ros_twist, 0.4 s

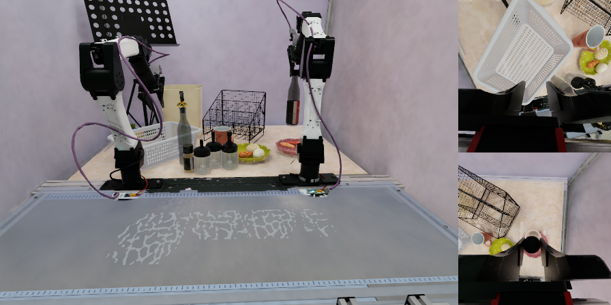R 418 -347 339, 72 4 -69, 4 -100 -2, 33. L 263 257 234, 52 -20 -83, -11 -98 16, 46. Camera -816 3 429, 93 -3 -36, -4 -100 -1

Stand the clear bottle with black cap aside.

right_twist: {linear: {x: 0.081, y: -0.031, z: -0.097}, angular: {x: 0.00, y: 0.00, z: -0.23}}
right_gripper: {position: 0.000}
left_twist: {linear: {x: 0.000, y: 0.000, z: 0.000}, angular: {x: 0.00, y: 0.00, z: 0.00}}
left_gripper: {position: 0.045}
